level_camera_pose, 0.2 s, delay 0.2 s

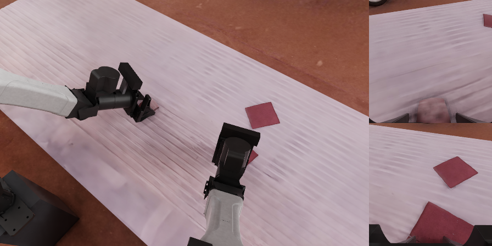R 140 681 306, 27 52 81, 95 1 -32, 43. L -130 682 481, 71 51 47, 55 0 -83, 74. Camera 698, 0 86 52, 100 0 0
R535670326527552581595501468043 L467671370571551547555500417074

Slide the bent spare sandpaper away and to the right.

R553678325530553579593500464043 L467671370571552547555500417074
